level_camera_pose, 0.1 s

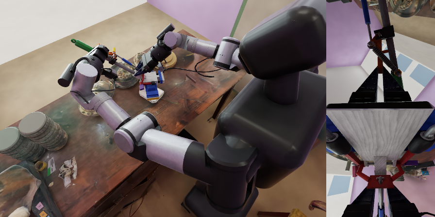R -152 703 679, -69 71 -15, 19 -2 -98, 28. L -290 510 657, -3 26 97, -82 54 -17, 14. Camera 910, 0 85 53, 100 0 0
R462676420431571485519498402028 L427627414497526597418554483014

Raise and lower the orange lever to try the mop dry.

R462676420431571485519498402001 L430626415494528596411543482000
